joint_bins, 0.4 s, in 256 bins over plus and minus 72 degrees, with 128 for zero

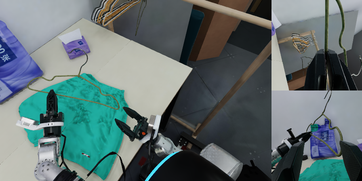R joints 17 -10 17 -29 20 -21 5, 269 -83 192, 86 25 44, 39 -89 -25, 49. L joints -56 1 35 37 -60 45 -20, 467 36 225, 76 -56 32, -35 6 93, 3. Camera 75 42 684, 39 -38 -84, -69 -72 0

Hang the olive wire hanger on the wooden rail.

129 128 129 130 131 124 131 166 128 127 129 129 127 128 129 0
